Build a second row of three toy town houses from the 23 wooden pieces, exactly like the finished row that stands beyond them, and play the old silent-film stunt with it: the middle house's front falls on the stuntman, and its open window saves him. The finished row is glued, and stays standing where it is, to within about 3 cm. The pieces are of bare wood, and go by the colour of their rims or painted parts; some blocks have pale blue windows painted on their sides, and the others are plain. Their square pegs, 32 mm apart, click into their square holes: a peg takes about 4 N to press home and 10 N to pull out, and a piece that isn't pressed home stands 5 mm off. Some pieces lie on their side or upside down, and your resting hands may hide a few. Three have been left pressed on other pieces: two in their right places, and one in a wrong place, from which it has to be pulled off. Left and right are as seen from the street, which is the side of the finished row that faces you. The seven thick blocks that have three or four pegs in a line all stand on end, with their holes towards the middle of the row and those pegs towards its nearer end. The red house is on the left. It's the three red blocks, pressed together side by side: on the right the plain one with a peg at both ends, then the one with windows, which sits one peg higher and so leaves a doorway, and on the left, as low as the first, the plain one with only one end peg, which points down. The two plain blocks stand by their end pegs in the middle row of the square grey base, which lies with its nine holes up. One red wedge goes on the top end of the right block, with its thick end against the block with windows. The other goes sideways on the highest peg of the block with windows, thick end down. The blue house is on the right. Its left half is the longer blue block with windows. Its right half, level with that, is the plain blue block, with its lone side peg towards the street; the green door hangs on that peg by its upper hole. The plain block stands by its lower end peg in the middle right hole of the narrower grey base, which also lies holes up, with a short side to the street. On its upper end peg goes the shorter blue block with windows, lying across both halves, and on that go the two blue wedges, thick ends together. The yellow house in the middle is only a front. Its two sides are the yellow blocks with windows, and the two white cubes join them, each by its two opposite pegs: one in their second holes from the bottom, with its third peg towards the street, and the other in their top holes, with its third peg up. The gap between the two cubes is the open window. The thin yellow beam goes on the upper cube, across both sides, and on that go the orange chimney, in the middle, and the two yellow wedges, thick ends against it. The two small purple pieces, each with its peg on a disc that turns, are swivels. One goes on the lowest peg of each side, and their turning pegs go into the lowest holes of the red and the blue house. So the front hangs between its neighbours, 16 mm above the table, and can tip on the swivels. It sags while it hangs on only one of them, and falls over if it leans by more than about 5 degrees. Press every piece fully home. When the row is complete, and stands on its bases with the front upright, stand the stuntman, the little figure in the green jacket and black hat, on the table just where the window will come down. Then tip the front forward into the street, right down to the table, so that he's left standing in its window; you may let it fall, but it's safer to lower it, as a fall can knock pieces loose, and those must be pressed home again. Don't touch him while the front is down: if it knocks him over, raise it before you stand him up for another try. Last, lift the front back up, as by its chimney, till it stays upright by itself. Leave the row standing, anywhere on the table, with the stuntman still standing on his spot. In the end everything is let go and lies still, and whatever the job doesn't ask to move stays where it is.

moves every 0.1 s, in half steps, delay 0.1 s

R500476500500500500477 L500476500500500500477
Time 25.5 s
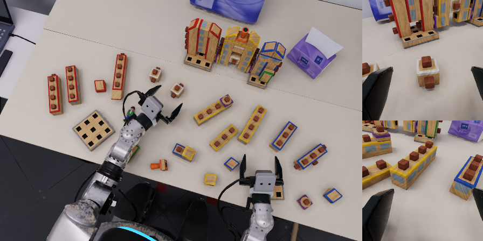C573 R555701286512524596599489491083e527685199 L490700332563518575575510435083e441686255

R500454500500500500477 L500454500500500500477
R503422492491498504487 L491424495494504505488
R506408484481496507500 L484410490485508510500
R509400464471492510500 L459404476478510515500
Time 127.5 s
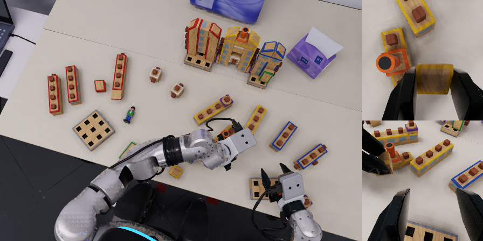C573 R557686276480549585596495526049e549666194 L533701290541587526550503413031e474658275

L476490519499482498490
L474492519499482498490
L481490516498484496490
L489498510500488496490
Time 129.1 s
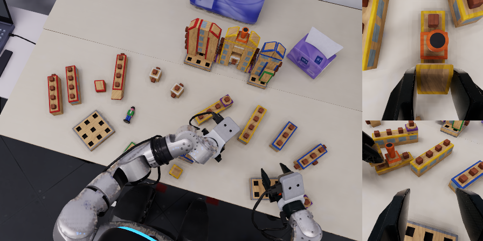C573 R557686276480549585596495526049e549666194 L525704296535587534568502426031e469665274

L503496501
L503496501
hold
hold
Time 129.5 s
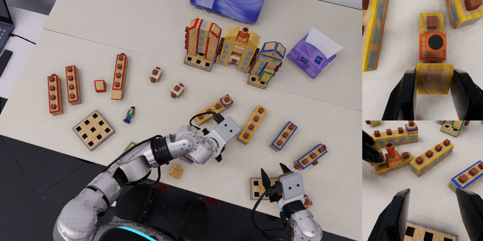C573 R557686276480549585596495526049e549666194 L525703296535587534567502426031e469665274

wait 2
L498500496499498498490
L499500494497498495490
L502502495
L504504498
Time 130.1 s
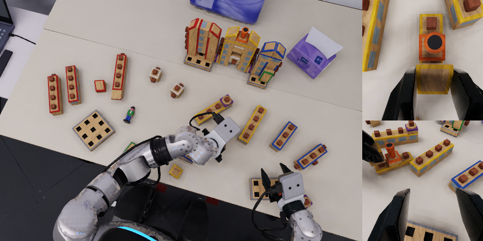C573 R557686276480549585596495526049e549666194 L526703296536586535568501426031e468665274

L503508501
L500510504
L500510504
L499510503
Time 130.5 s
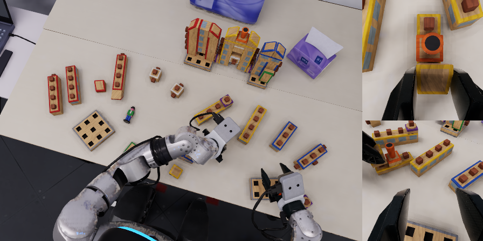C573 R557686276480549585596495526049e549666194 L526704296538586534568499426031e468666274

L498510501
L497510499499498503490
L496512500
L492514502
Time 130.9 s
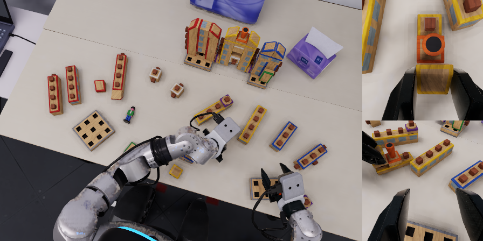C573 R557686276480549585596495526049e549666194 L526705296537586534568500427031e468666274

L495512498
L495510498
L496506497
L496504497
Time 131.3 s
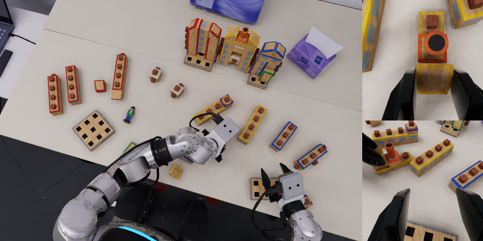C573 R557686276480549585596495526049e549666194 L526706296536587534568500427031e468666274

L497504499
L499504498
L497504499
L497504499
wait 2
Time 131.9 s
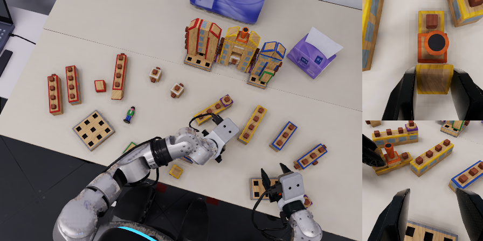C573 R557686276480549585596495526049e549666194 L526706296536587534568500427031e468666274

hold
L497506499
L495512498499500503490
L494514496
L492516497
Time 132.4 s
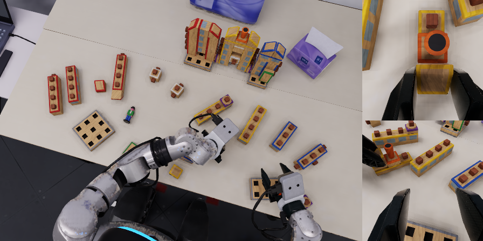C573 R557686276480549585596495526049e549666194 L526707296536587534568500427031e468666274

L491520495497500504490
L488522495496502506490
L488522495496502506490
L487522495496500506490
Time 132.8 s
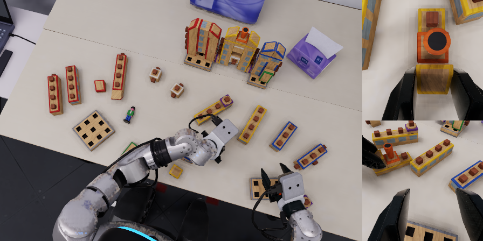C573 R557686276480549585596495526049e549666194 L526708296536587534568500427031e468667273

L500500500500500500490
hold
L497504499
hold
L498494501
L498488501
L497474499
L503462496
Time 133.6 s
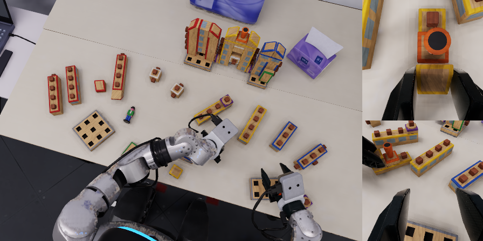C573 R557686276480549585596495526049e549666194 L525707296535587534569501427031e467667274

L499442512505506488490
L490430529513512480490
L474420557518516473490
L466420572520520472490
